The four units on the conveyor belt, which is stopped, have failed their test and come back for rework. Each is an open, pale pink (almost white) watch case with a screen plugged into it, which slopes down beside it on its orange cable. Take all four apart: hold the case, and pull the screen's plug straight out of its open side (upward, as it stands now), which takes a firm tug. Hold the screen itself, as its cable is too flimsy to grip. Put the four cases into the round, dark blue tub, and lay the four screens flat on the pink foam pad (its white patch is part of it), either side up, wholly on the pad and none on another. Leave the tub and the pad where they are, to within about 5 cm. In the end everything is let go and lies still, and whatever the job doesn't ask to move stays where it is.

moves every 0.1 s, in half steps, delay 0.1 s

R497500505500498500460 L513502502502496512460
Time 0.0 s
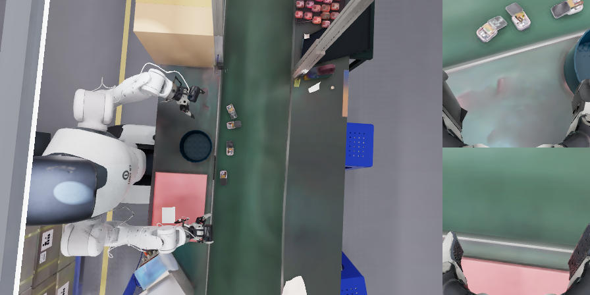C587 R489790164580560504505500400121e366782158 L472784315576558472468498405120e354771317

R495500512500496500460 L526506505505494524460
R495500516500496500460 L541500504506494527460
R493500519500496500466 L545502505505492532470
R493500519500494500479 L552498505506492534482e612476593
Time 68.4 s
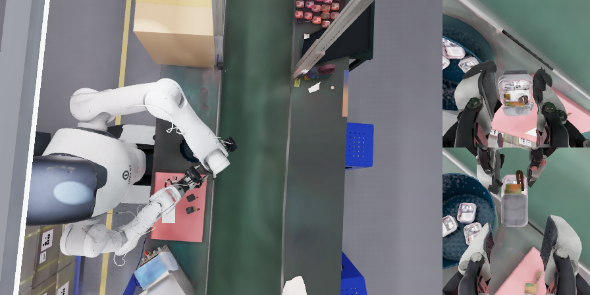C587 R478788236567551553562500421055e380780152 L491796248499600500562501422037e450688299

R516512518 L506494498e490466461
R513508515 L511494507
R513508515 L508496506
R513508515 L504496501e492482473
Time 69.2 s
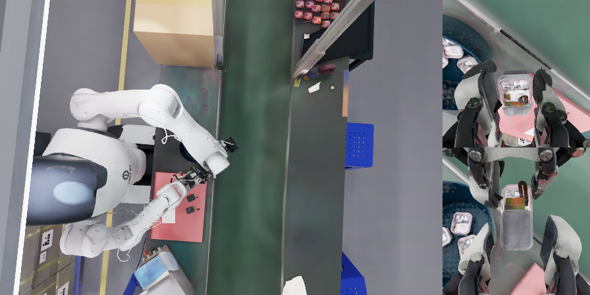C587 R483792240567551553562501421055e384781156 L492795248500600500562500421037e448682292

R507504510 Le488480460
R505504511 L505498503
R503502510
R500500508
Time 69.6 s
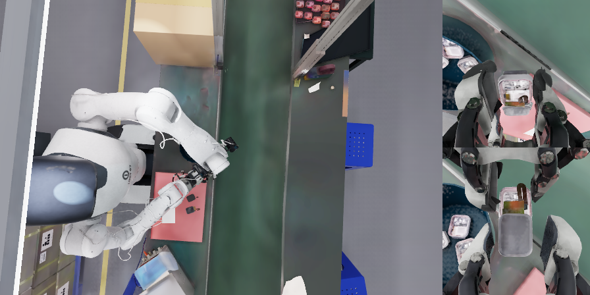C587 R484793241567551553562501421055e384781157 L492795248500600500562500421037e447680288

R499498504 Le493492477
R499498504 Le494492481
R499498504
R499498504
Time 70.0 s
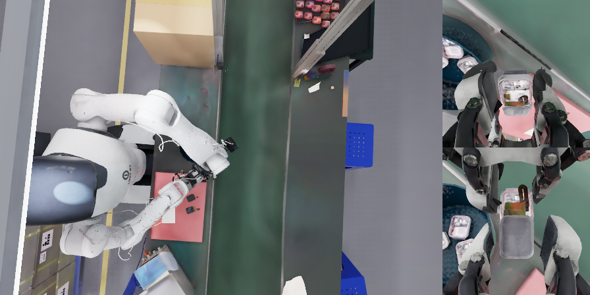C587 R484793241567551553562501421055e385781158 L492795248500600500562500421037e446680287

hold
hold
hold
hold
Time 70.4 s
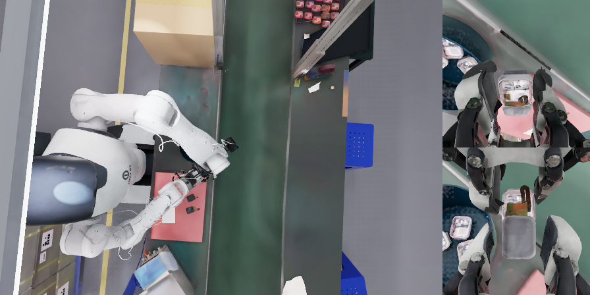C587 R484793242567551553562501421055e385781158 L492795248500600500562500421037e446679286

hold
hold
R500500500501500498460
R500500500501500498460
R497506497499500502460
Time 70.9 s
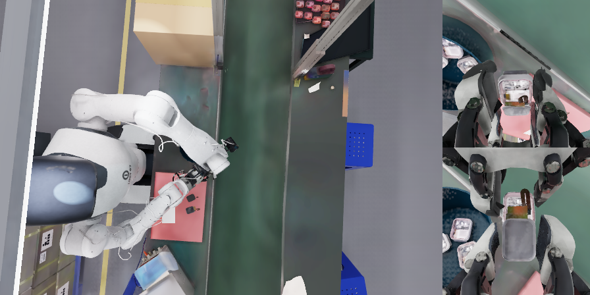C587 R485792242568550554562500421037e385781158 L492795248499600500562500421037e446679286

R498504499499500502464
R498504499500500500464
R498504499500500500464
R500498500
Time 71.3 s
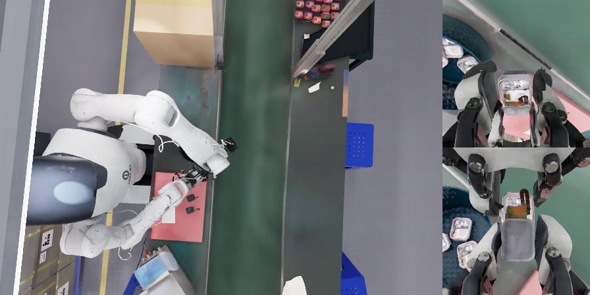C587 R484792242568550554562500421037e385781158 L491795248499600500562500421037e446679286

R502490501
R505484503
R506480505
R506472505
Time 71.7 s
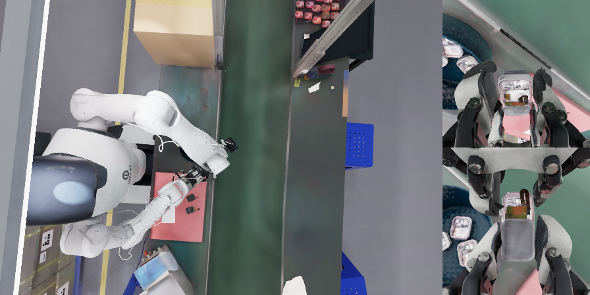C587 R484792242567552553562500421037e386781158 L491795248499600500562500421037e446679286

R506468505
R506472505
R506482505
R506482505
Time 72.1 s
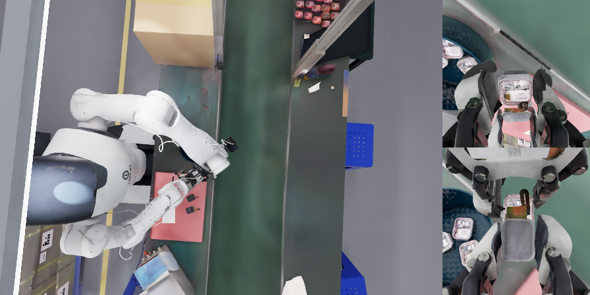C587 R485790242567552553562500421037e387781158 L492795248500600500562500421037e446679286

R504482505
R503484503
R503484503
R503486503
R503492503
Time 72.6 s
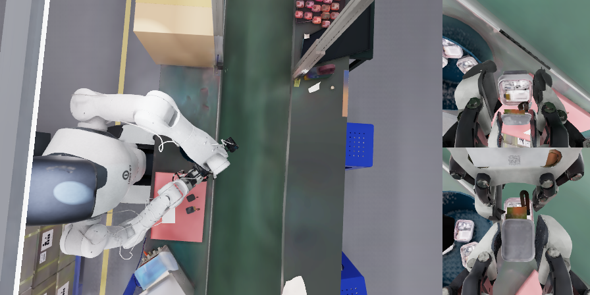C587 R485787243568550554562500422037e386781158 L492795248500600500562500421037e446679286

hold
R501504498
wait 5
R478496484 L506502506
R457490467 L514502512
R448492453497504505490 L500504521500508500490
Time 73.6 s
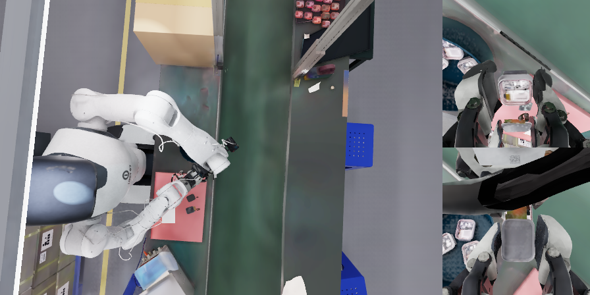C587 R481786239568550554562500422037e384781156 L493795249500600500561500421037e446679286

R450496444497508509490 L480506525502516499490e491478497
R469498466497506505490 L477504515500510500490e488480489
R480506462497506505490 L478500517502512499490
R481514443497508509490 L470502519502516499490
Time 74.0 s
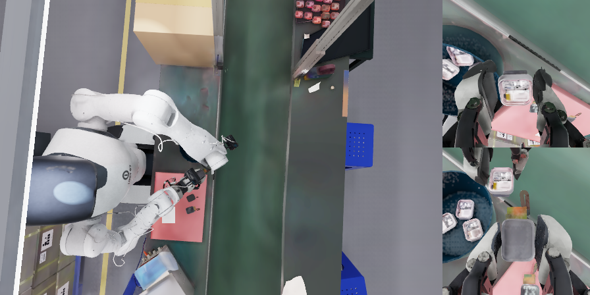C587 R474787229567555549558502418037e376779148 L489797254501600500552500415037e445676287

R482516432497510509490 L467504521502518499490
R482516432496510507490 L467504521501518498490
R481516431495510510490 L464504519501518498490
R482516432495508510490 L462502518500518500490
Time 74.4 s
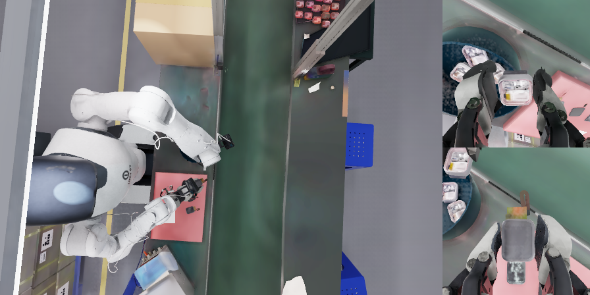C587 R471790217567561543552503415037e370776142 L483798257502600501541500409037e443673289

R482516432496508507490 L463502515500520500490
R481518431496510507490 L460500514501520498490
R482516432495510510490 L460500512501518498490
R482516432495510510490 L459500510500518500490e493486519
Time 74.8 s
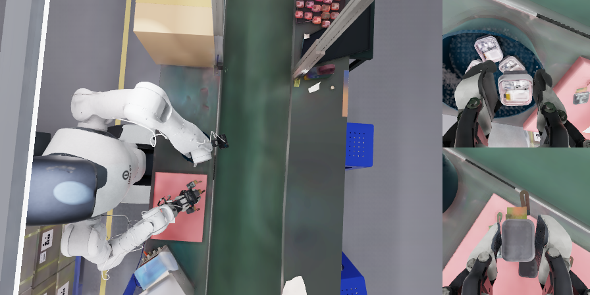C587 R467793203565566537547504412037e363772136 L476798260504600501528500404037e441669290

R483516430496510507490e461478481 L459500510500520500490e494488521
R482518432496510507490e462478484 L459500504500518500490
R482518432495510510490 L459500504501518498490
R482516432495508510490 L459500504501520498490
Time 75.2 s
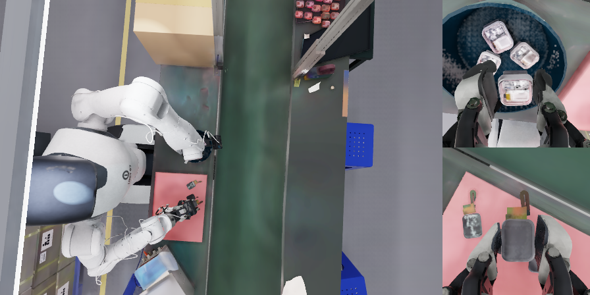C587 R464797189563571531540504409037e357767131 L468799262505600501515500401037e440667292

R482516432494508508490 L457500505500520500490
R482518432494510508490 L465512502500518500490
R479518431497510509490 L470522503499514498490
R482518432497510509490 L468528504500512500490e511516503
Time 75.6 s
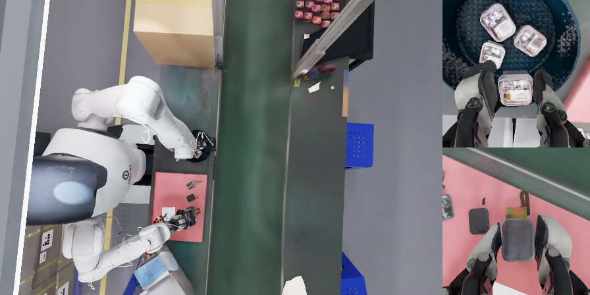C587 R460800175561575525534503406037e351762128 L462801263507600500502500400037e440667292

R484530440493512511490 L474540504502506501490e521530502
R486538454493510512490 L485546498
R490536466495510512490 L491544497
R491528471497508509490 L495536497
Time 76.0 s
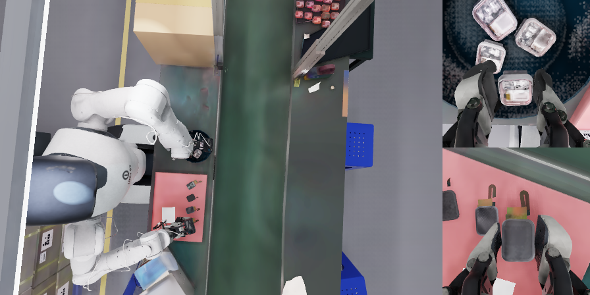C587 R458806165556581517527502404037e349760127 L458809263507600501499501400037e443672292

R495516485 L496520499
R498516492499504504490 L498516499
R497520497497506505490 L499516498
R498520499497506505490 L498516501
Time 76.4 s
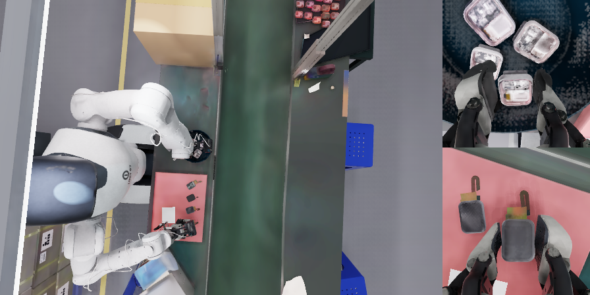C587 R457810163554583514523501403037e349760127 L458813263507600501499501400037e445675291

R499516502 L500514500
R500514500499502502490 L500512500
R500512500499504502490 L499510498
R498512501499504504490e503512511 L499510498
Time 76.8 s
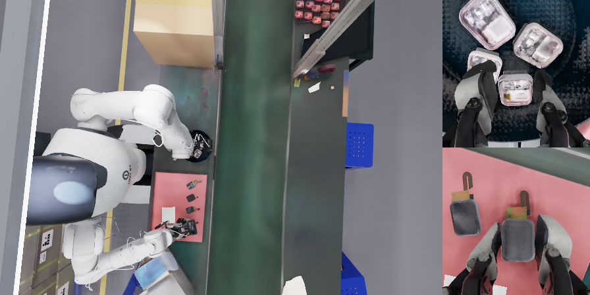C587 R457812162553584512521500402037e350761128 L458815263507600501499501400037e446678290

R499512502 L499510498e506512506
R501508502501502502490 L500508500e505510509
R501504502501502502516 L499504498498500501514
R501502502500502500516 L501500498498500501510
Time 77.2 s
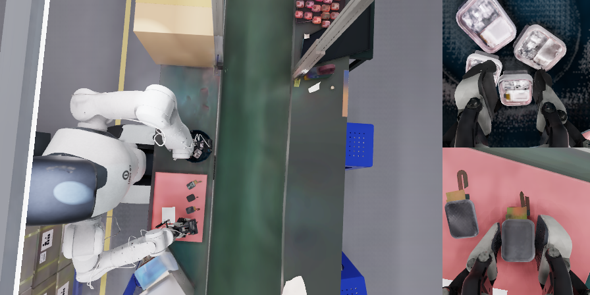C587 R457814162551585511520501402038e351762129 L458817263507600501499501400038e447679291

R501502502500500500513 L499500498500500500508
R499502502
hold
hold
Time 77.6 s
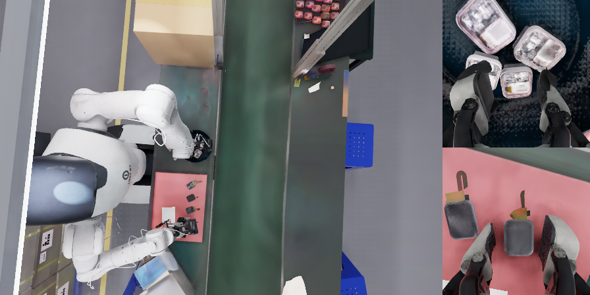C587 R457814162551585511520501402051e351762129 L458817263507600501499501400047e446677292

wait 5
R500472500 L500470500
R500444500 L500440500
R506416498 L506412498
R505406496 L506400498
R507414496 L506410498e458438542
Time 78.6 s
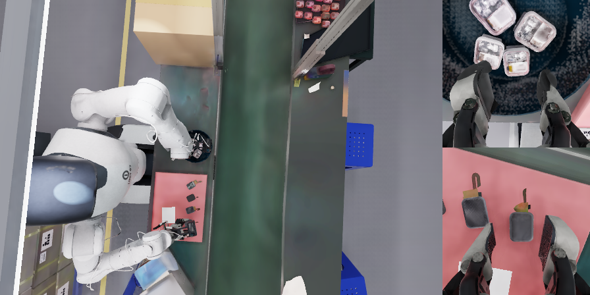C587 R456801163550586511520502402051e353761126 L457802263506600501499501400047e441669295

R509428495e528462456 L504426499e465454542
R506460498e520466463 L501460498
R505484494 L503484497
R502496499
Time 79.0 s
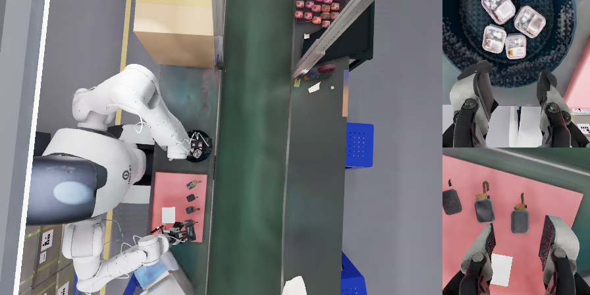C587 R457792163551585511520501402051e357757121 L458792263507600501499501400047e436661300

R502496499
hold
hold
hold
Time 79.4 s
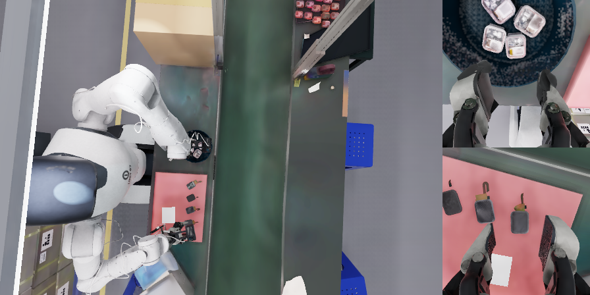C587 R457792163551585511520501402051e357757121 L458792263507600501499501400047e436661300

hold
hold
hold
hold
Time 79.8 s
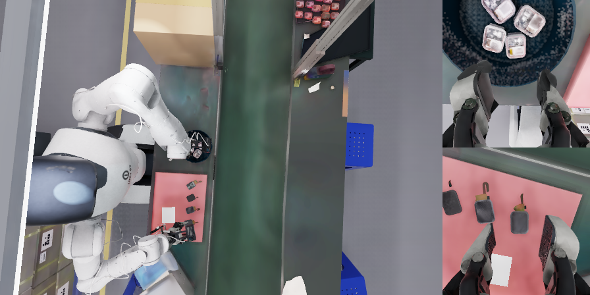C587 R457792163551585511520501402051e357757121 L458792263507600501499501400047e435661300

hold
hold
hold
hold
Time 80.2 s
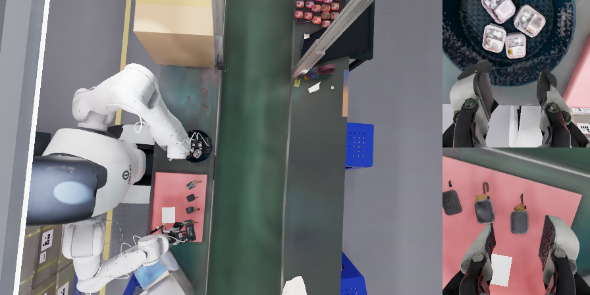C587 R457792163551585511520501402051e357757121 L458792263507600501499501400047e435661300

done
